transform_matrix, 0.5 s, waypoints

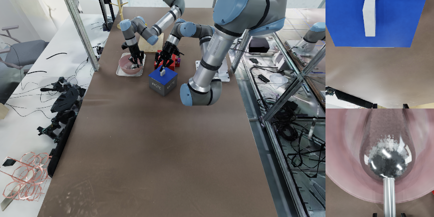R 591 80 129, -22 19 -96, -65 -76 0, 36. L 433 262 253, 45 60 -66, -80 61 0, 36. Camera 377 1125 1005, 2 -58 -81, -100 -3 0
right matrix: 0.724 -0.652 -0.224 0.591 -0.625 -0.758 0.187 0.080 -0.292 0.005 -0.956 0.129; gripper: 0.036
left matrix: -0.401 -0.795 0.455 0.433 -0.527 0.606 0.595 0.262 -0.749 -0.001 -0.663 0.253; gripper: 0.036

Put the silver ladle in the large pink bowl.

right matrix: 0.724 -0.652 -0.225 0.595 -0.625 -0.758 0.187 0.077 -0.292 0.005 -0.956 0.175
